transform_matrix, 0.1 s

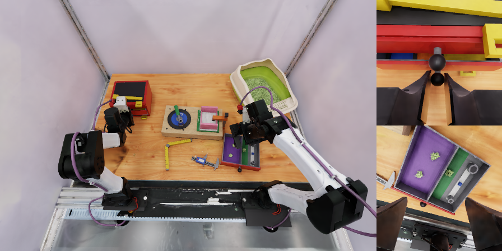R 224 -224 137, 38 12 -92, 32 -95 1, 87. L 404 348 68, 92 5 -40, 5 -100 0, 20. Camera -115 11 854, 50 2 -86, 2 -100 -2
right matrix: 0.867 0.322 0.379 0.224 0.298 -0.947 0.123 -0.224 0.399 0.007 -0.917 0.137; gripper: 0.087
left matrix: 0.395 0.054 0.917 0.404 0.022 -0.999 0.049 0.348 0.919 0.001 -0.395 0.068; gripper: 0.020

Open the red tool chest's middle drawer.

right matrix: 0.867 0.324 0.379 0.224 0.300 -0.946 0.122 -0.224 0.398 0.008 -0.917 0.137
left matrix: 0.522 0.052 0.851 0.349 0.031 -0.999 0.042 0.348 0.852 0.004 -0.523 0.065; gripper: 0.000
